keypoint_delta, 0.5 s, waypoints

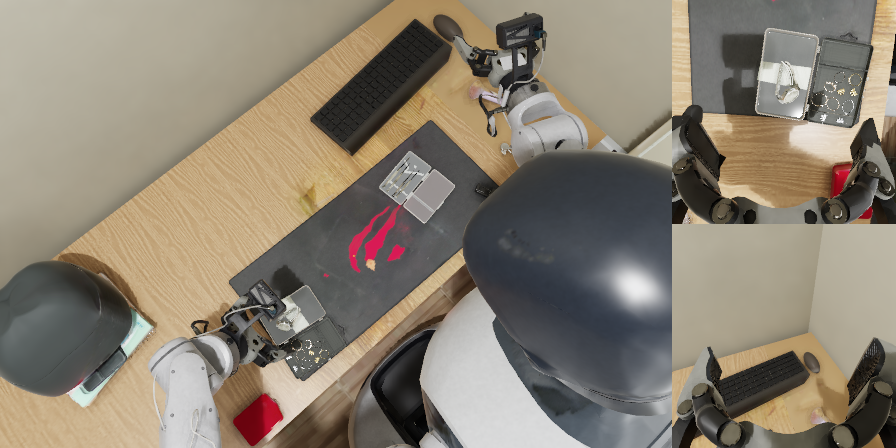R 267 846 618, -33 4 94, 94 0 33, 121. L -128 1095 122, 43 81 40, 69 0 -73, 121. Camera 1197, 0 96 29, 100 0 0

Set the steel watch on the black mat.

R500500500500499501501499501 L522527540488502444526522473
